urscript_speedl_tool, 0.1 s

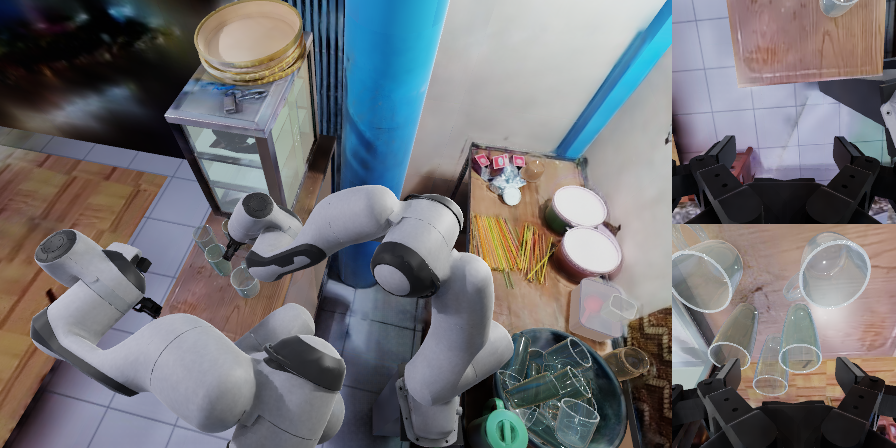R -309 988 566, -40 89 21, -34 7 -94, 82. L -477 872 313, -2 100 2, 95 2 -30, 85. Camera 1207, 0 84 54, 100 0 0

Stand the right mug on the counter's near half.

speedl(in_tool([0.257, -0.066, -0.124, 0.04, 0.29, -0.36]), a=5) # right
rq_move(129) # right
speedl(in_tool([0.000, 0.000, 0.000, 0.00, 0.00, 0.00]), a=5) # left
rq_move(0) # left
